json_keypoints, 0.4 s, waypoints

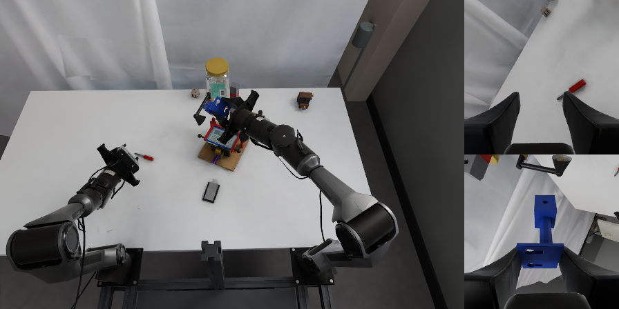R 368 -17 329, 68 68 -28, -72 57 -38, 42. L 330 296 135, 87 -10 -48, -45 -55 -70, 52. Camera -142 -38 951, 50 -1 -87, -1 -100 1
{"right": {"points": [286.2, -98.2, 362.6, 390.5, -34.8, 341.1, 345.8, 0.7, 317.4]}, "left": {"points": [225.9, 308.0, 193.4, 313.9, 276.1, 110.2, 346.5, 315.7, 160.6]}}

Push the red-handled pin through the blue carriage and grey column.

{"right": {"points": [285.6, -93.5, 381.3, 388.2, -32.3, 366.1, 378.0, -21.9, 352.4]}, "left": {"points": [256.3, 327.0, 186.5, 316.2, 318.4, 76.7, 360.6, 353.2, 122.1]}}
